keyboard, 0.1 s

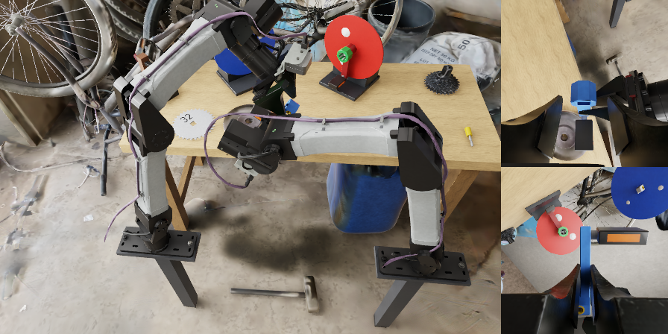R 32 628 653, 10 42 90, -81 -49 32, 12. L 51 574 645, 68 69 -24, -44 12 -89, 59. Camera 1332, -5 78 62, 100 6 0

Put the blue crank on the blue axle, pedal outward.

R> x12 L> a1 f1 x2
